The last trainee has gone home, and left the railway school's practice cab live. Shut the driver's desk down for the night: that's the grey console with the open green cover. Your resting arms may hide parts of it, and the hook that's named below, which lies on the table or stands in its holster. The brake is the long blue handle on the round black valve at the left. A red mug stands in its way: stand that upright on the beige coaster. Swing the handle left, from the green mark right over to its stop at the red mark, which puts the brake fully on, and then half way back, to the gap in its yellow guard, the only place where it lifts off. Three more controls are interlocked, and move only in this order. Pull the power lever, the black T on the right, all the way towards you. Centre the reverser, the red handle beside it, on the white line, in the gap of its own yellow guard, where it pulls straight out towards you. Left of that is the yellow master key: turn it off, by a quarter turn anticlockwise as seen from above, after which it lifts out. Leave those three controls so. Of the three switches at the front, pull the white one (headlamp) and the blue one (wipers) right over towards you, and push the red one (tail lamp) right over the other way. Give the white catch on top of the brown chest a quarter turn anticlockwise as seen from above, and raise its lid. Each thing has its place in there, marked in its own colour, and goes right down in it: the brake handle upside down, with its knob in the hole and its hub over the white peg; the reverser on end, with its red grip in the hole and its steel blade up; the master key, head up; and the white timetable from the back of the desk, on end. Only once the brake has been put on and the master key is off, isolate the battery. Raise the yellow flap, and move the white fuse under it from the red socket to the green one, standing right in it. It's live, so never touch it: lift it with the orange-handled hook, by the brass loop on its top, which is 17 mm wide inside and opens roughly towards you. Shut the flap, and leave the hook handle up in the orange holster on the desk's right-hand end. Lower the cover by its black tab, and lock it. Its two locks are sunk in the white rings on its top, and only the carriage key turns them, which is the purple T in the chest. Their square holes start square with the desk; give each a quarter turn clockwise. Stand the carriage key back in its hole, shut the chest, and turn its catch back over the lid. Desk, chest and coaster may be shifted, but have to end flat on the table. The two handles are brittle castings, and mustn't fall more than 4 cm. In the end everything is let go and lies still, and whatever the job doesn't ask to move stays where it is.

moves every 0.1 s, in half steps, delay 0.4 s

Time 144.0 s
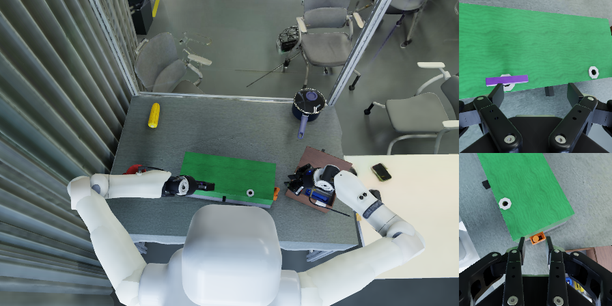C562 R558755357456585529555500584032e614691286 L475768358540584538409532526086e398690322

L471494524509490524500e551458513
L473492521509494520500e540464508
L477492517507496516500e530474504
L487494511505496510500e518486503
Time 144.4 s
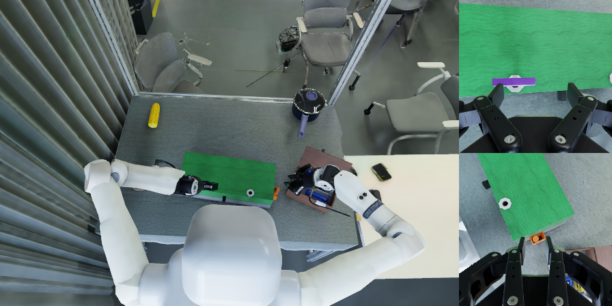C562 R558755357456585529555500584032e614691286 L473771360522588543403515519086e411681329

L494496504e508494502
hold
hold
hold
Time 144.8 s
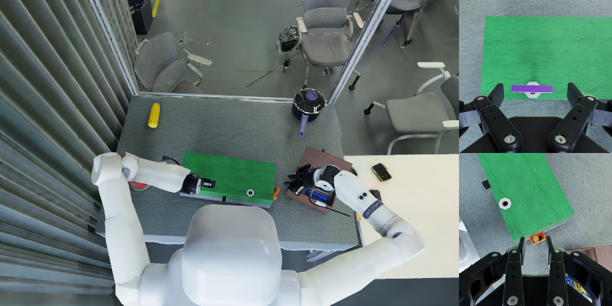C562 R558755357456585529555500584032e614691286 L468770364509587548401502514086e419674331

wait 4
L500516500
L500530500
L500534498
L500528498e524504507
L500520500e526494505
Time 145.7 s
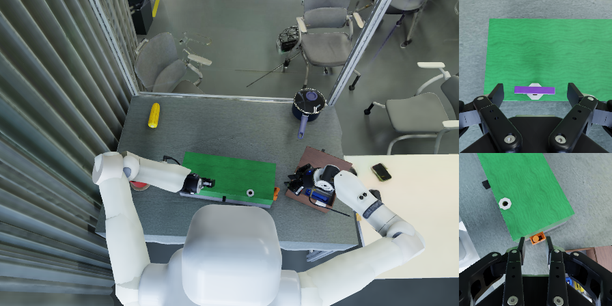C562 R558755357456585529555500584032e614691286 L468770364507587549401501514086e420674331

L498512504
L498512504
L498516500
L500518500
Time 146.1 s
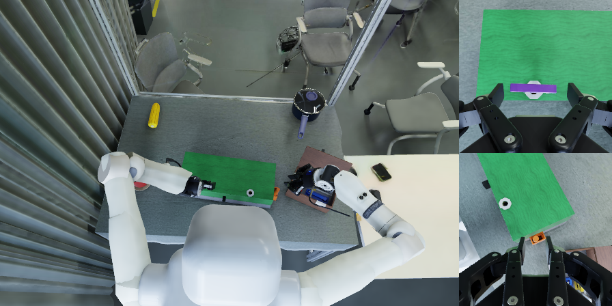C562 R558755357456585529555500584032e614691286 L468776364508587548401501514086e422677332

L500516500
L500510500500502500460e510500501
L500504500500502500460e510496501
L498498504500500502460
